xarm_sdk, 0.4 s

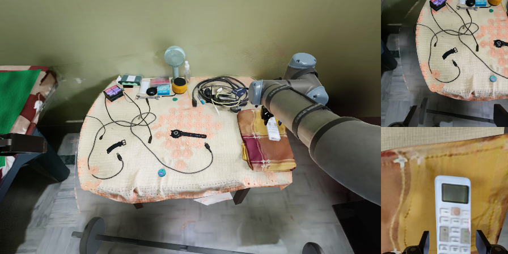R 704 -394 62, -1 0 -100, -7 -100 0, 59. L 374 310 421, 48 -2 -88, 0 -100 2, 88. Camera 146 -4 762, 62 -3 -79, -4 -100 0
right.set_servo_cartesian([704.4, -393.5, 61.6, -180.0, 0.6, -4.0])
right.set_gripper_position(573)
left.set_servo_cartesian([373.6, 309.9, 421.3, 178.6, -28.7, 0.9])
left.set_gripper_position(850)

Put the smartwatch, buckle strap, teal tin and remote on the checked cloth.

right.set_servo_cartesian([705.4, -393.6, 95.3, -180.0, 0.3, -4.0])
right.set_gripper_position(572)
